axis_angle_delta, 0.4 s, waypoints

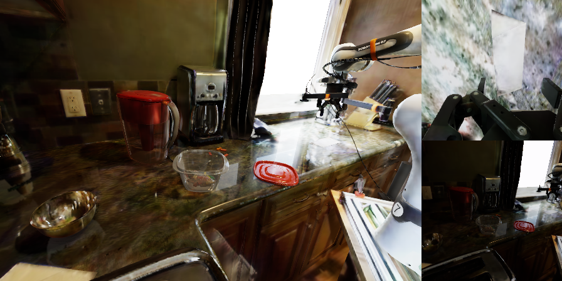R 620 110 141, -5 -6 -100, -66 -75 8, 79. Camera -506 374 366, 87 31 -37, 35 -94 4

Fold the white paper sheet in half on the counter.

position: -1.0 -1.9 3.5; rotation: 0.72 -0.64 0.27 4.9; gripper: 8.8
